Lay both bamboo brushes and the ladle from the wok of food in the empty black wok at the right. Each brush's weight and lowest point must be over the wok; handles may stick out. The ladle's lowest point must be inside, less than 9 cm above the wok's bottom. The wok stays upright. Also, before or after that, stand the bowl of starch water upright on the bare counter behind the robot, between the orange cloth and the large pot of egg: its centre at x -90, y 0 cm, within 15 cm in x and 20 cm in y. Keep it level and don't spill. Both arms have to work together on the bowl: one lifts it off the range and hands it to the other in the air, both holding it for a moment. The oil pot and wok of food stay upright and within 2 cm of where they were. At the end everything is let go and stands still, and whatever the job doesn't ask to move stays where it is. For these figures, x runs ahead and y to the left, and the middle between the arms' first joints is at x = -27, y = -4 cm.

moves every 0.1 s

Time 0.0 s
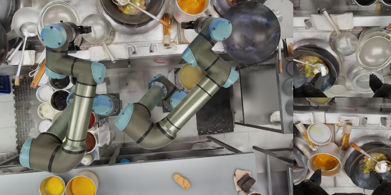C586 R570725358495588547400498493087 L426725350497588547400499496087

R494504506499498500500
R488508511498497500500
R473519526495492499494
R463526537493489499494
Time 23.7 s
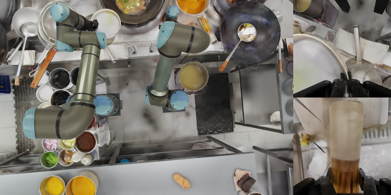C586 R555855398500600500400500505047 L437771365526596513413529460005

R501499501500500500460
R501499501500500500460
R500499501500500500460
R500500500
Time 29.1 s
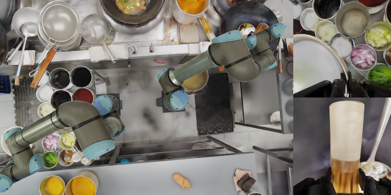C586 R704823367511599512426500567047 L340779189480595523565530430005

R500514499500500501521 L540510432500481500495
R500507499500500501521 L544510433500481500495
R500502499500500500521 L551510438500481499495
R501501499500500500515 L555509440500481499495
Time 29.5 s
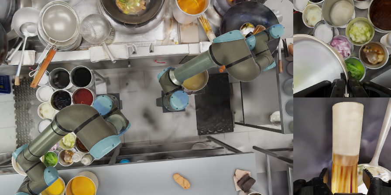C586 R704825366511599512426500567067 L356782165475595517580530448005

R500493498 L558508445500481500495
R498484498 L562510448500482500495
R493462498500498499500 L565509454500481500495
R488446498499497499500 L568510456500481500495
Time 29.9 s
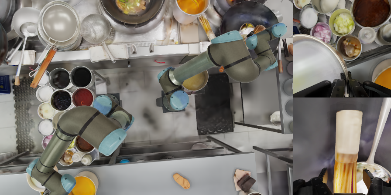C586 R703817366511599512425500566068 L378784145472595510590530468005

R470440505497490498500 L571511462500481500495
R455446513495484497500 L572512465500482500495
R440461524494477495500 L574512471501482499495
R434473528493475494500 L575512473501481499495
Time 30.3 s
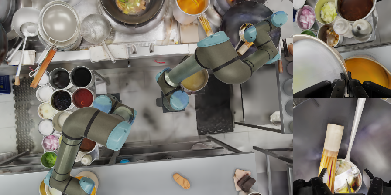C586 R686799371513599509413507549068 L405788132470595503595530490005

R430486532493473493500 L577512478501481500495
R430490531494472492500 L578512480500481500495
R429499530495472491500 L579513486500482500495
R428504530495472491500 L579513488500482500495
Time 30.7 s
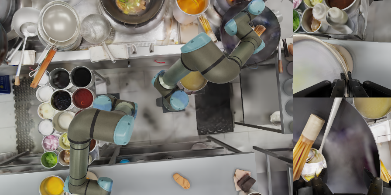C586 R660797383520598507403519515068 L433792124470595496594530513005

R429513529496473491500 L580514494501481500495
R430518528497473491500 L580513496501481500495
R434526526498475491500 L580512501500481500495
R438531525498476491500 L580513504500482500495
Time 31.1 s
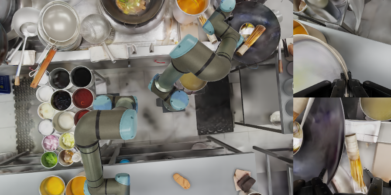C586 R636804393529595511407530481068 L462796123472595489589530535005

R456544522499481493500 L579513508500481500495
R472554519499485494500 L579513511501482500495
R494558514499493497500 L579511512500482500495
R504556510498497498500 L580512512500482500495
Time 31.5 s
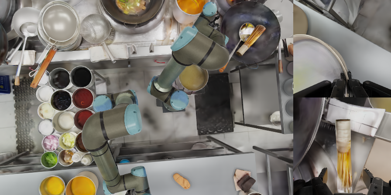C586 R627823400533593515413536466068 L491801126475595483578530555005

R509542506 L576514511500482500495
R508530504 L573516510500483500495
R504513502 L560525509500487500495
R502506501 L549532507500490499495
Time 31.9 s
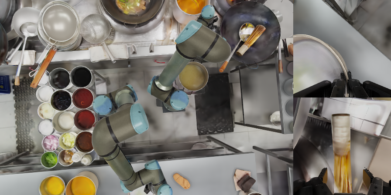C586 R629833401533593514413536466068 L516808129479595478566530569005

L529539505501495500495
L518540503
L508538502
L505534502
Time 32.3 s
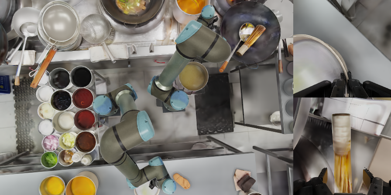C586 R629833401533593514413536466068 L522820129479595478564530571005

L502525502
L501518502
L500508502
L500504502
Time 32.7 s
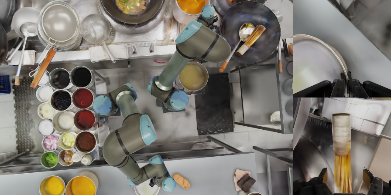C586 R629833401533593514413536466068 L523827129479595478564530571005

L500501502
L500501502
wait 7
L500501500
L500502500
L500503500
L500502500
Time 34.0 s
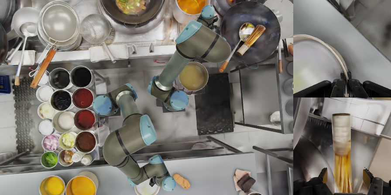C586 R629833401533593514413536466068 L523828130479595478564530571005

L500502500
L500503500
L500504500
L500500500
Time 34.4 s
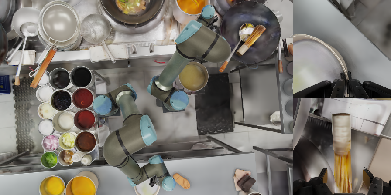C586 R629833401533593514413536466068 L523828129479595478564530571005

L500500500
hold
hold
hold
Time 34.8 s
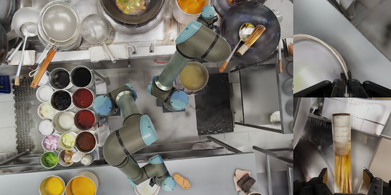C586 R629833401533593514413536466068 L523828130479595478564530571005

R503507502499501500500 L500500499499500500529
R506513503 L500500499499500500529
R512528506498503502500 L500500500500500500529
R515537508498503504500 L500502502501500500517
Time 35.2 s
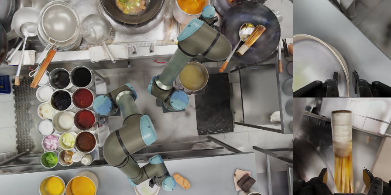C586 R632839403532594512412534467068 L523828129479595478564530571031

R516541508497503505500 L501496502500500500505
R513538506498502504500 L502490502
R509530504498501503500 L505476506
R507524503 L507467508
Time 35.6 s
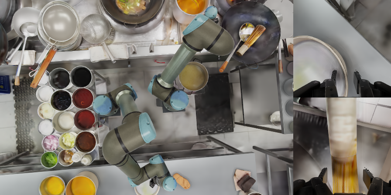C586 R637852405528596509410529468068 L524823131479595478564530571034

R503511501499500501460 L510455509
R501505500500500501460 L511452510
R500500500500500500460 L511453510
R500499500500500500460 L509457510
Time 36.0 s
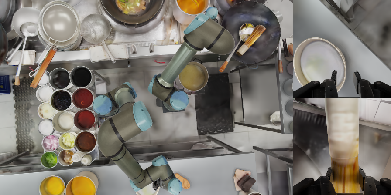C586 R637854405527596508410528468048 L528807134479595478564530571034

R500499500500500500460 L506469507
R499500500500500500460 L505478505
R500499500500500500460 L502491502
L501495501
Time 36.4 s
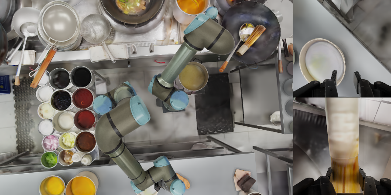C586 R637854405527596508410528468048 L530800136479595478564531571034

hold
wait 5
R496496493500504500490
R493492487501508499490
R486484472501516498490
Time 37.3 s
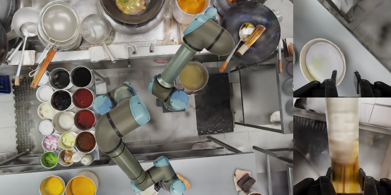C586 R636852402528596507408529475048 L530799136479595478564531571034

R482478464501521497490
R481469457501522496490
R482465457501520495490
R489451460502508493490
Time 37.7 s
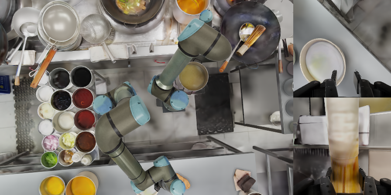C586 R629841387534594500406534499048 L530799136479595478564531571034

R494439465503499492490
R501426482504498499490
R504422495504505506490
R512421510505514514490
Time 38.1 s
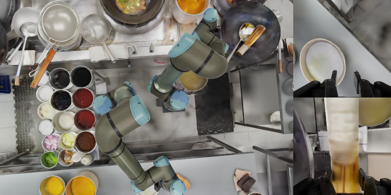C586 R629815381533594504406533503048 L530799136479595478564531571034

R518424515506519517490
R540439519508526517490
R556454519509529514490
R573477517509530510490
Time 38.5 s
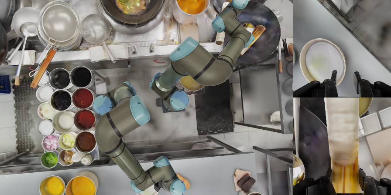C586 R644793387516599506407512536048 L530799136479595478564531571034

R577490515508528507490
R579509511507526504490
R578518509507525503490
R563542503506519502490
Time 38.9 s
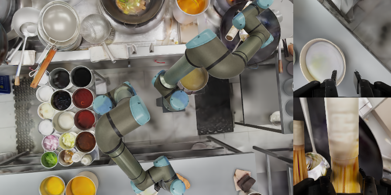C586 R672796391513599511424503564048 L530799136479595478564531571034

R549557498504513501490
R527564495502506501490
R518559495501504501490
R507543497
